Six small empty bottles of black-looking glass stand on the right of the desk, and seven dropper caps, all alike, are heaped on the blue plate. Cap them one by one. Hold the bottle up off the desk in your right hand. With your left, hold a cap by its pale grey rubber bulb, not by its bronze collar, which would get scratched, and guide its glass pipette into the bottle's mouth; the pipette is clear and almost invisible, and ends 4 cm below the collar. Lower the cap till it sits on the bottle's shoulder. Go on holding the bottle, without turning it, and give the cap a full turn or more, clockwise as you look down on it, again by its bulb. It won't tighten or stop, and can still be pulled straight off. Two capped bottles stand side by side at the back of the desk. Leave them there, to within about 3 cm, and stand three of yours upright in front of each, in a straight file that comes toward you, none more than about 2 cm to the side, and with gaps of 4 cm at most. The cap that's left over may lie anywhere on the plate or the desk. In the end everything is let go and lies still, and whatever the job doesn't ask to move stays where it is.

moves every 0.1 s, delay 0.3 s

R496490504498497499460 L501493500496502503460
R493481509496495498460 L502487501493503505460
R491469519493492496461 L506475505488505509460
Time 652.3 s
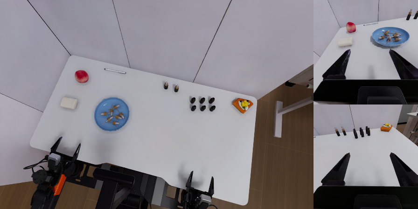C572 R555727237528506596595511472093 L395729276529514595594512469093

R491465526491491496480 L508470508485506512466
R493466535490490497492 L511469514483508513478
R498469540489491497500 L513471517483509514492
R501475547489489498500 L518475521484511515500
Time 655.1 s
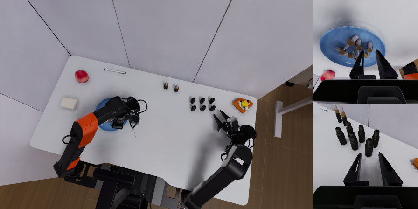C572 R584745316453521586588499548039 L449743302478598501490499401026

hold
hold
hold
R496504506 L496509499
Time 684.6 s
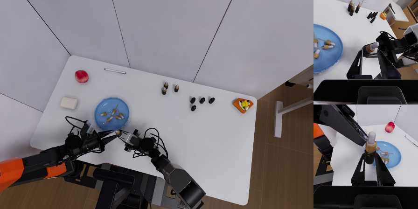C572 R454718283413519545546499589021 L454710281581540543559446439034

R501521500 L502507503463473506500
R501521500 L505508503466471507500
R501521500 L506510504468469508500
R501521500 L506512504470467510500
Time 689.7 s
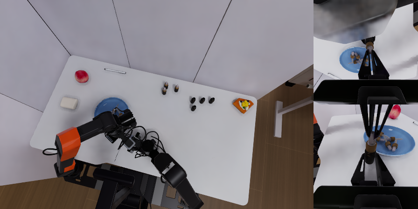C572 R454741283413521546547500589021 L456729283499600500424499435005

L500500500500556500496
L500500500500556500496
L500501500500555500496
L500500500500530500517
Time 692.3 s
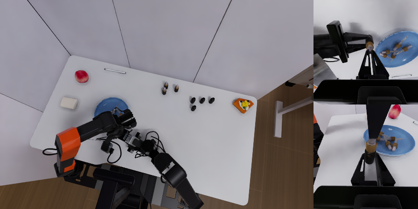C572 R455741283413521546547500588021 L456729283500600500417500556005

R500506500 L499489500
R510506511500504500490 L496491504500493500500
R521506522499508499490 L494496508500485500500
R537504538499515499490 L489500513499468500500
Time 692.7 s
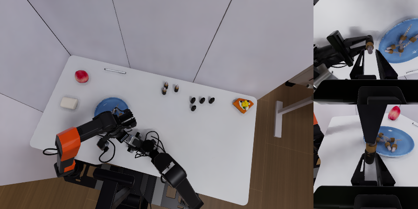C572 R454740283413520546546500589021 L456729283500600500427500569026

R548503547499519499490 L487501515499454499500
R556502551498521500490 L486502516499449499500
R560501551499521500490 L486502515498448499500
R563501550500521500490 L486503514498447499500
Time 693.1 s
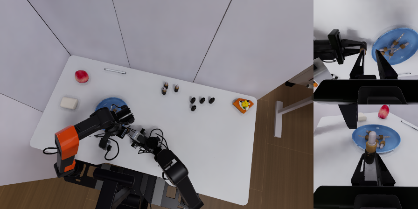C572 R463741292419520556557499582021 L454727286501600500408501539026

R564502549499522500490 L486504514498447499500
R565504547499521500490 L487504512497447499500
R565505545499520500490 L487504512497447499500
R566507544499520500490 L487505511497448499500
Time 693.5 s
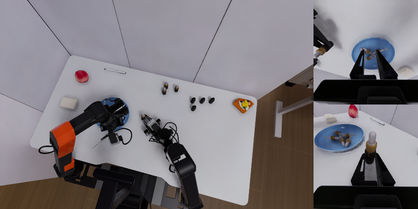C572 R482741309434519573574499567021 L450728292503600499404502472026

R566509544499519500490 L486505511496448499500
R559513544499516500490 L486504510496448499500
R554517543499513500490 L486504510496447499500
R536520533498508500490 L486504509496447499500
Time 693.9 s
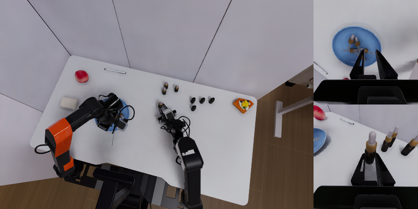C572 R509741328459519589591499542021 L445730297506600498463501407026

R522521523498505500490 L486505509495447499500
R509517512498503500490 L486505509495448498500
R503514505 L486506509495448498500
R502509502 L486505508494447498500
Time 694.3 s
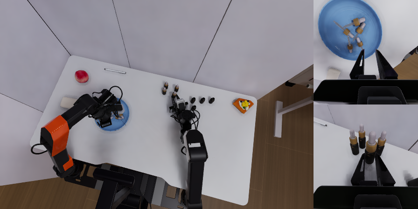C572 R526745343472519594596499528021 L440732302509600498541495409026

R502505501 L486505507494447499500
R501502501 L486506507494448499500
R501502501 L486506507494448498500
R501502501 L485506506493448497500
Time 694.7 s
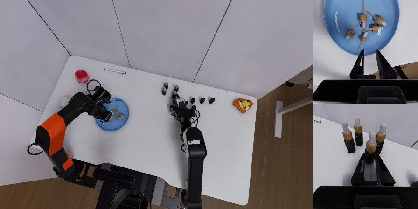C572 R526749345473520594596499528021 L435734306513599499593488466026

R501502501 L485506506493448497500
R501502500 L485506506492448498500
L486507505492448497500
L486507505492448497500
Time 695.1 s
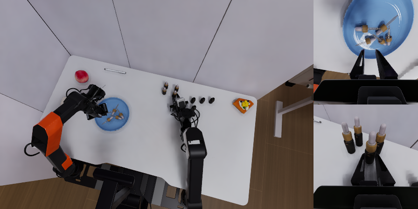C572 R527749345473520594596499528021 L431736309516599501593485534026

L485507504492448497500
L486508504492451497500
L487509503493454497500
L491509502495470498500
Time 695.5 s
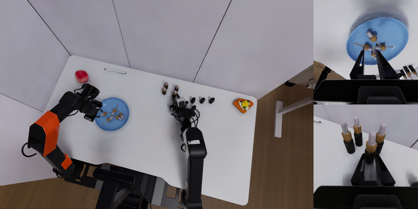C572 R527749345473520594596499527021 L426739311518598503540490591026

L494507500497484498500
L497504499498493499500
L498501498
hold
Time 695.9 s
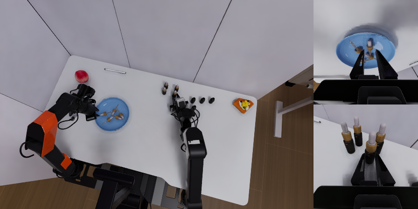C572 R527749345474520594596499527021 L421743313520598506476499597026

hold
R500500500500500500519 L503510501500498500500
R500500500500500500519 L507519503
R501499490499499500516 L507525500
R502499480498499500500 L506526498
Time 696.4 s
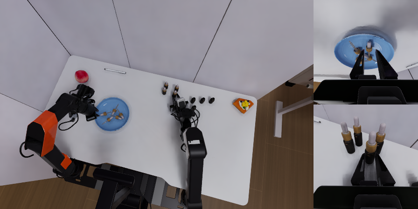C572 R527749345474520594596499527023 L421744314520598506472500596026

R510496463496498499500 L503518498
R516492450495497498500 L502511498
R530488441494495497500 L501505499499499501474
R540484438494492497500 L501503498499499501474
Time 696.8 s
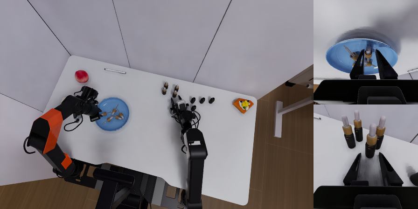C572 R528751339473524593596500528040 L423752315521598507470500595026

R550479444498491498500 L501501498500500500488
R553475451501490500500
R554476470505491503500 L500498498
R554476485508492504500 L499495498
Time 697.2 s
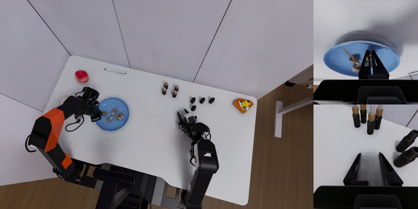C572 R538749317462533586592500540040 L423753315521598507469500595005

R541491508508496503500 L498488498
R528504523506499502500 L497483499
R508516526503498502500 L497479501
R498520524 L496479501
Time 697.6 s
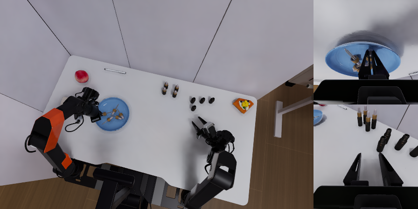C572 R555741306447526581584500554040 L423753314520598505469501595005

R494515514 L497483501
R494508506 L498487501
R497502502 L498493501
R498499501 L499496502
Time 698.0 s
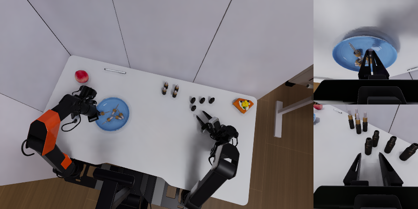C572 R560743314446521582584499555040 L422747313520598505470501595005

R498499501 L499498501
R498499501
hold
hold
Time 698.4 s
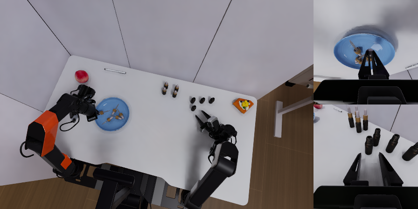C572 R559745315446521581583500556040 L421744313520598506470501595005

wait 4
R495504508 L504498501503506500496
R490508515 L508496501506512500496
R486511518 L515492500512520499496
R486512518 L520489499516527499496
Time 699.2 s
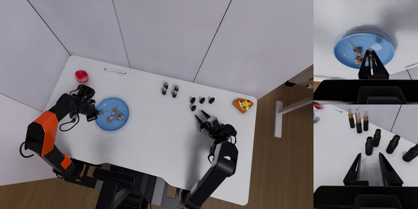C572 R558745316445521581583500556040 L421744313520598506470501595005

R489510513500499500492 L523486496519531500496
R492507508500499500492 L524485495520533500496
R497505504499500501463 L525483492521533501496
R499503502499500501467 L525482492522532501496
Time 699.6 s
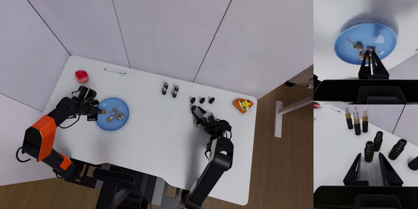C572 R554748323445520581583499556039 L427740315525595517502482598005

R500502500500500500479 L525481490523533501496
R500501500500500500479 L524480489523532502496
R497496500499500500479 L523479486524530502496
R494491500 L523478485525530502496
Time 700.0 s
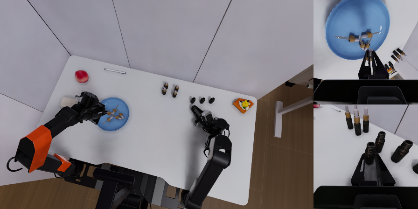C572 R553749324445520581583500556022 L437733313536588532546454576005

R469480501500496500490 L522477483526529503496
R445470502501492499490 L521476482527528503496
R425468497501489499490 L520475479528528503496
R419470492501488499490 L518474478529527503496
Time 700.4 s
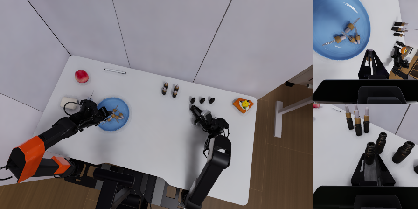C572 R552749324445521581583500556022 L444725309548578541571438535005

R417474485501488499490 L515474476530525502496
R418477479501488500490 L513474475531524502496
R419478472501487500490 L511473473532523502496
R421480467501487500490 L509473472532521502496
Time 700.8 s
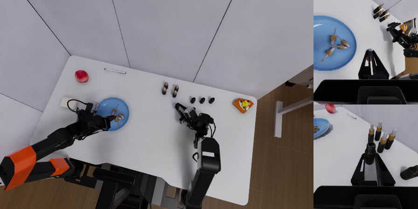C572 R525739324436523574576500566022 L453713302564559549576442471005

R423481461501488501490 L506474470533519501496
R425482457501488501490 L503474469533518500496
R429482451501487501490 L501483475525513500496
R432481447501487501490 L499491482518508499496
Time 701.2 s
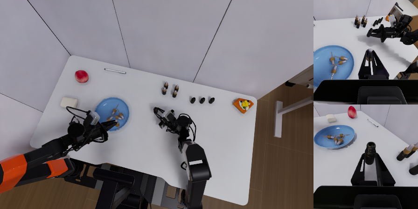C572 R499733316427523565567500575022 L457703294576541550564467430005

R439482445501488501490 L500499489509505500496
R443483444501489501490 L500504494
R460487459500492501490 L500502498
R474490472500494501490 L501502498
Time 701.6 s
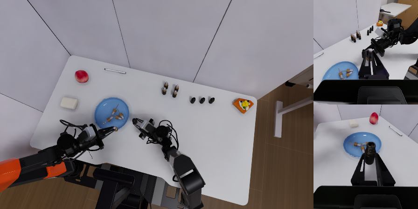C572 R472727300419522554556500583022 L457694285585522547549498413005

R490494489 L501501498
R496496495 L501501499
R500498500
hold
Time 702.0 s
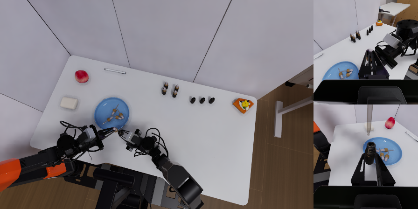C572 R455723283413521545546500589022 L457695284586521547548500412005

hold
L501503499
L502505498
L502508499
L501510500
L500507501
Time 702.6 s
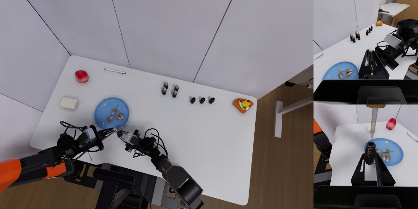C572 R455722283413520545546500589022 L457695283586521546547500412005

L500503501
hold
hold
L499501502500499499496
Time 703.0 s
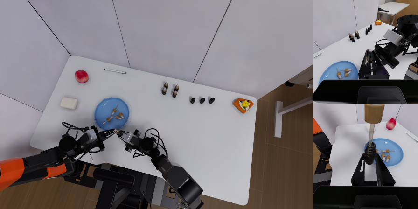C572 R455722283413520545546500589022 L458698283587521546547500412005

L498501503500499498496
L498506502
L499509502
L500518501
L500524501
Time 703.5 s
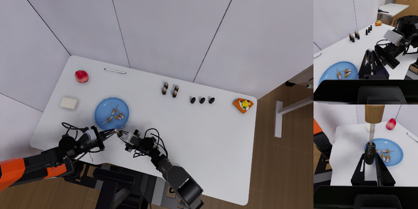C572 R455722283413520545546500589022 L457698283587520546547500412005

L499526500
L499523500
L499517501
L499515501
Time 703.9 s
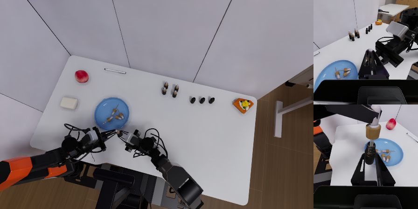C572 R455722283413520545546500589022 L458704283587519546547500412005

L499510501
L499506501
L500501501500500499530
L500501501500500499530
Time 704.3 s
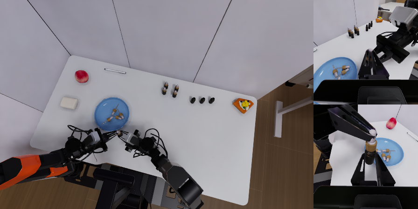C572 R455722283413521545546500589022 L457710283587519546547500412005

R500502500 L496502499487497500521
R500505500 L492504497473494500500
R500511499 L492496497463488497500
R500517499 L493495498456483497500
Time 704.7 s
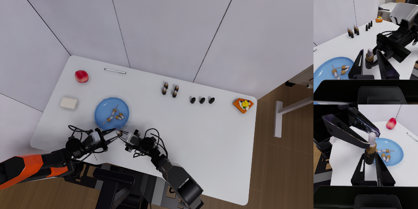C572 R455722283413520545546500589022 L457713283586522545547496412032

R500519499 L496496498455480499500
R500519499 L498496499456477500500
R500518499 L502498500458474501500
R501518500 L504500502459471503500
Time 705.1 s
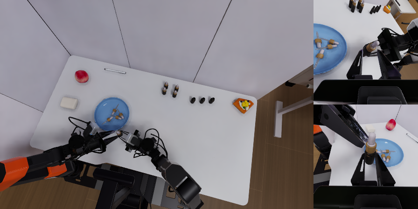C572 R454723283413519545546499589022 L453716281578548542563450441034

R501518500 L505502503462468505500
R501519499 L506504504464466507500
R501519499 L508507505467463508500
R501519500 L509509505469460509500
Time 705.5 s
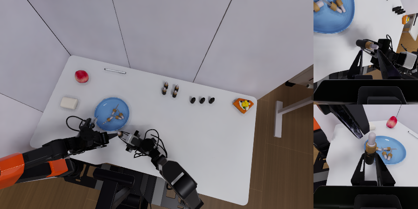C572 R454728283413519545546500589022 L452717281560573532575434511034

R501519500 L509512505473459511500
R501519500 L509513505475458513500
R502519500 L508517505479457515500
R502519500 L508520505482455517500
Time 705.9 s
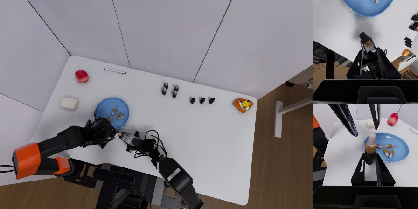C572 R454733283413519545546500589022 L454720281535592519554464576034

R502516500 L506518504488467514500
R501513500 L506516504493479510500
R501509500 L503507503497489504500
R501506500 L502502502
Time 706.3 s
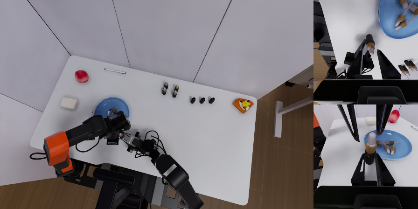C572 R454737283413519545546500589022 L455727282507600504500496600034

R502504499 L501499502
R502503499 L501499501
R501503500
R501502500
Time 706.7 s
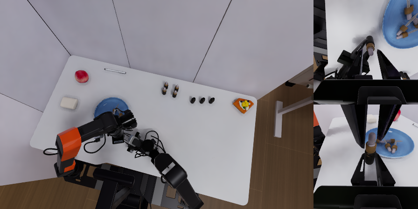C572 R454739283413520545546500589022 L456730282499600500486500599034

R501502500
hold
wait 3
L501500501500500500487
L502499502500500500487
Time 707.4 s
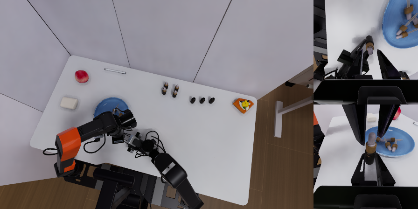C572 R454740283413520545546500589022 L456730282500600500486500599034

L501500501500500500472
L501501500500500500478
L500502500500500501492
hold
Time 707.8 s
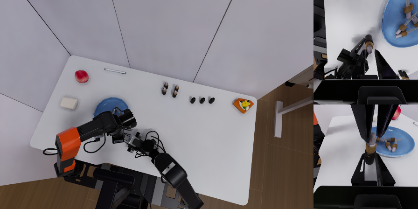C572 R455740283413520545546500589022 L456729283501600500485500599015

L500502500500525501500
L500502499500550500500
L500501499500556500496
L500501500500556500496
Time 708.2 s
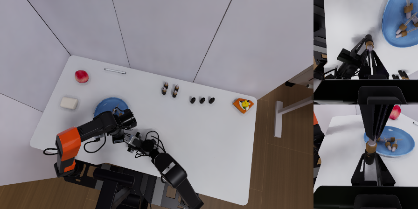C572 R455740283413520545546500589022 L457729283501600500485500599005

L500500500500556500496
L500500500501556500496
L499500500501556500496
L500500501500556500496
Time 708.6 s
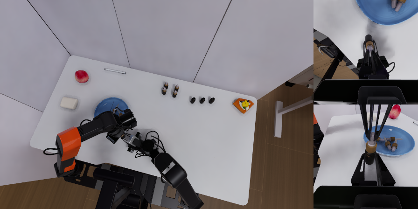C572 R455741283413521545546500589022 L457729283501600499570500572005

L500500501500555500496
L500500501501556500496
L500501501501556500496
L500500501501556500496
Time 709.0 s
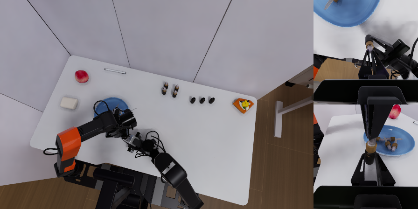C572 R455741283413521545546500589022 L456729282500600498600500494005

L501500501500556499496
L501500501500556500496
L501500501501556499496
L501500501500556500496
